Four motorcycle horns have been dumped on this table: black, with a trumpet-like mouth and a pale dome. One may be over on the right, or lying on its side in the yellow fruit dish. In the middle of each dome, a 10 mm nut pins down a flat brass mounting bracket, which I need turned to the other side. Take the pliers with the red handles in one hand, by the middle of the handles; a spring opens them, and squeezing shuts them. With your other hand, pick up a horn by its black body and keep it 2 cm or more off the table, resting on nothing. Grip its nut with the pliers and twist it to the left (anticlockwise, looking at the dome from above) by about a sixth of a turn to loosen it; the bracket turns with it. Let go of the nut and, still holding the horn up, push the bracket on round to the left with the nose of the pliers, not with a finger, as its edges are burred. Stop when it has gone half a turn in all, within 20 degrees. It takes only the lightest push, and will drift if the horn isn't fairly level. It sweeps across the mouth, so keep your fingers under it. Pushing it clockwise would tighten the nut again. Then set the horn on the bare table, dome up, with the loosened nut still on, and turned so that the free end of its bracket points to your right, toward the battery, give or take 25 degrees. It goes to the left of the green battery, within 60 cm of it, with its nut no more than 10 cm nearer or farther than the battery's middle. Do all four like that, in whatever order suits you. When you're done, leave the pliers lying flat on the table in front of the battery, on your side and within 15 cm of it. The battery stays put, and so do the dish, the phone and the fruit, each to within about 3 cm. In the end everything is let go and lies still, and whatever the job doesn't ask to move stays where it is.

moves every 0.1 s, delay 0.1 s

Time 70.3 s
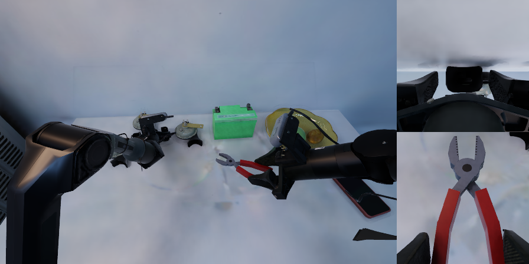C546 R529599311436569533546501589047 L451631379478546586403499475081

L496477468497500499500
L490484461496502499500
L486491464495502499500
L481495465495504498500
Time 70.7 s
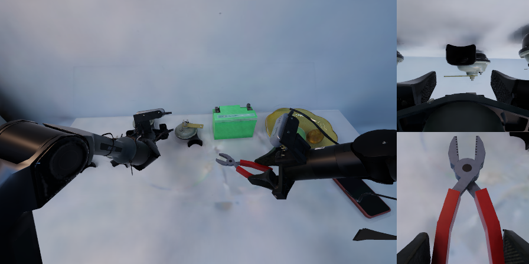C546 R529599311436569533546501589047 L451621370479545587403498478084

L477496465495506498500
L474498465495506498500
L473503464494506498500
L472507462494507498500
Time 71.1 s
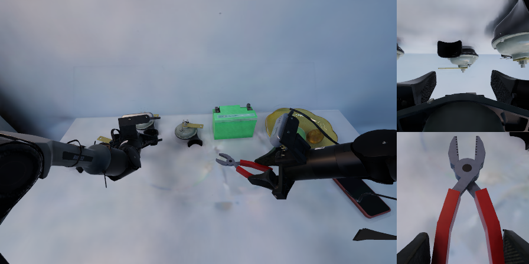C546 R529599311436569533546501589047 L445616360486546588401498485084

L473511462493506498500
L475516460493506498500
L479519460493506498500
L481520463493505498500
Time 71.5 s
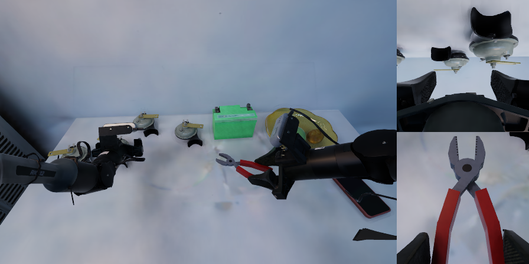C546 R529599311436569533546501589047 L437616349494549587400498494084

L486515473495503498500
L487512478496502498500
L486511480496501498500
L486512481496501498500
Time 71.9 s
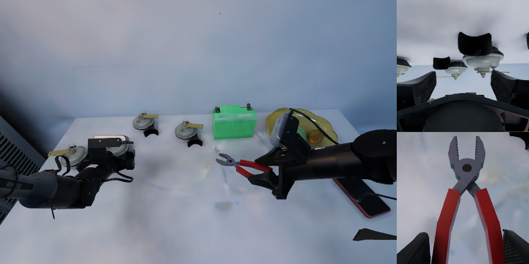C546 R529599311436569533546501589047 L433619341500552586400499501084

L488512482496501498500
L489511484496500499500
L490510486497499499500
L490510486497499499500
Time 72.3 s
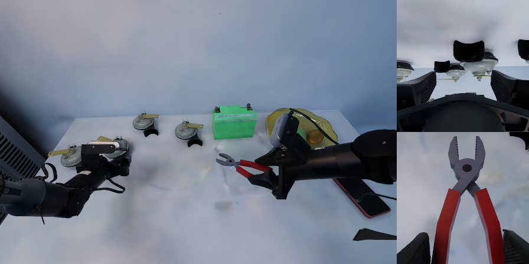C546 R529599311436569533546501589047 L431620338504552585400499505084

L489510486497498498500
L489510486496499498500
L491510488496498499500
L493509490496498499500
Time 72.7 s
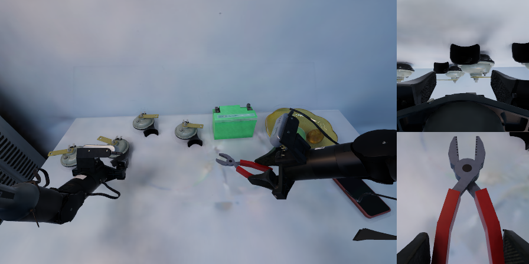C546 R529599311436569533546501589047 L429621335505552585400500506084

L494507492497497499500
L494507493497497499500
L494507493497497499500
L494507493497497499500
L495506494497497499500
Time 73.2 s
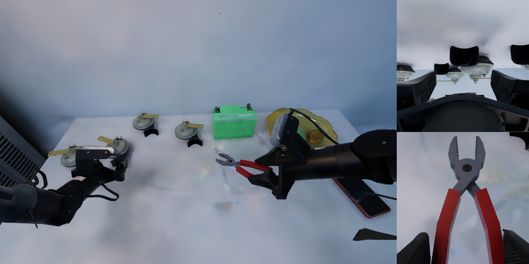C546 R529599311436569533546501589047 L428622334505553585400500506084

L497505496498498499500
L498504498
L498503498
L498502499
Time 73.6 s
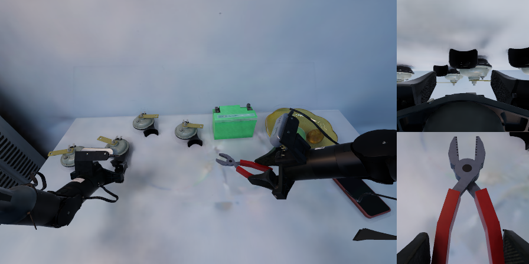C546 R529599311436569533546501589047 L428622333505554584400501505084

L499502499
hold
hold
hold
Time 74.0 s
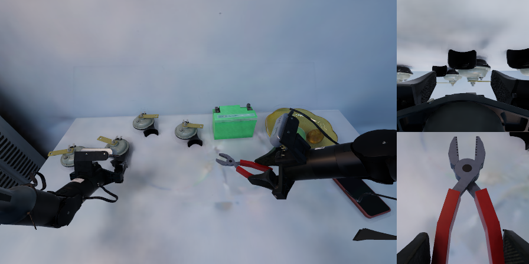C546 R529599311436569533546501589047 L427623333504554584400501504084

hold
L501510507
L501518512
L501518517
L503511520503501502500
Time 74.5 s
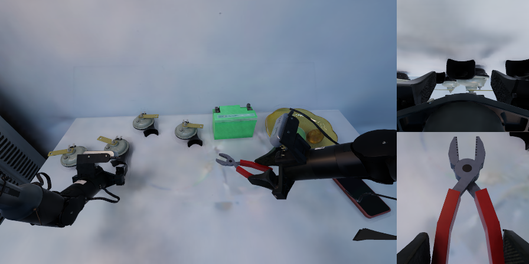C546 R529599311436569533546501589047 L427628334503557582400502502084

L503503516504501502500
L503501515504501501500
L503501514504501501500
L503501514503502501500
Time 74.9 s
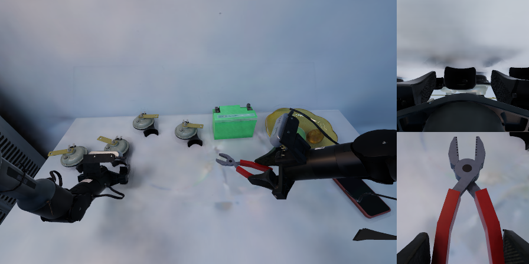C546 R529599311436569533546501589047 L427632337502557582400502502084

L503501514503502501500
L503500514503502501500
L503500513503502501500
L503500513504502501500
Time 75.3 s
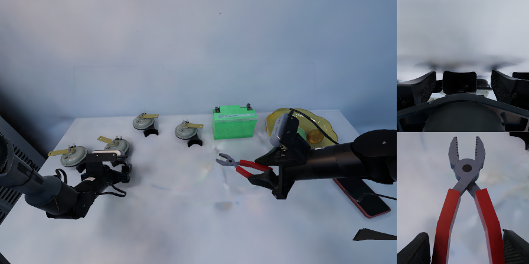C546 R529599311436569533546501589047 L427634339502558582400502502085

L503499511504502501500
L503496509504501501500
L503495507503501501500
L503495507503501501500
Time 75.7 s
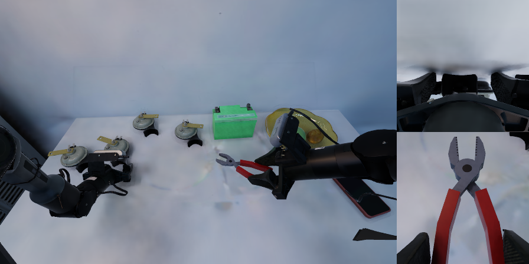C546 R529599311436569533546501589047 L427636341502557582400502502085

L503495506503502501500
L503495506503502501500
L503496505
L502497504
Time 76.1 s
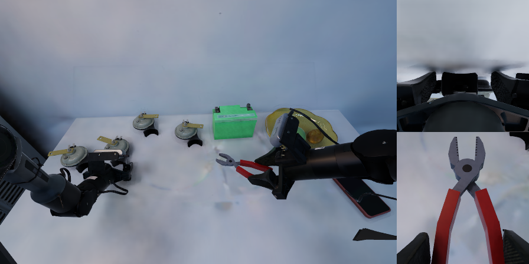C546 R529599311436569533546501589047 L427635342502556583400502502085

L502498502
hold
hold
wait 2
L500500500500500500460
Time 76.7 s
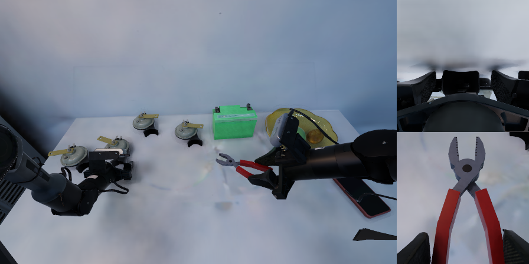C546 R529599311436569533546501589047 L428634342503555584400501503085

L500500500500500500460
L500500500500500500460
L500500500500500500460
L500500500500500500460
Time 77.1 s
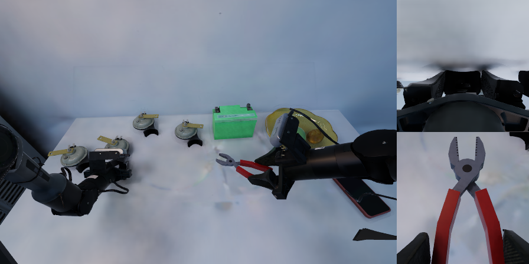C546 R529599311436569533546501589047 L428634342503555584400501503053

L500500500500500500460
R495498498 L500490500
R491497497500499500500 L500481500
R488497497 L512476493500502500490
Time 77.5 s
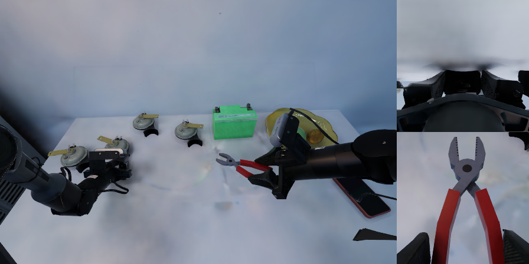C546 R529599311436569533546501589047 L428634342503556583400501503053

R488496497 L525473489502505500490
R490496499501499500500 L528474490503505499490
R491496500 L530480488504505499490
R491496500501498500500 L531484486504505499490
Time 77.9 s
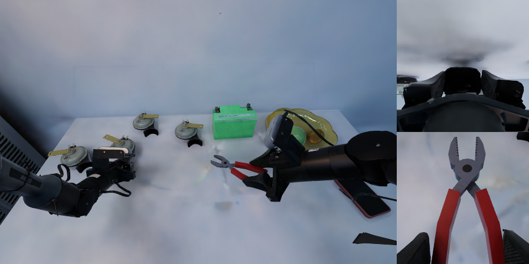C546 R526598310435569532546502589047 L435629337508558581400500510053

R491496501 L533486484504505499490
R491497501 L535485485505506499490
R491499501 L536484486506506499490
R491500501 L535483487506505499490
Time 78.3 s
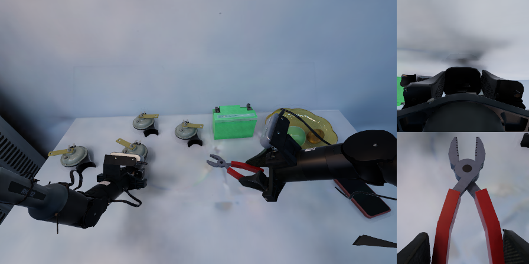C546 R523597309434568532545501590047 L447628330515560579402501517053

R491502502 L535482487506505499490
R492504503 L535482486506505498490
R492504504500499499500 L535484486506506498490
R492504504 L535486485505506498490
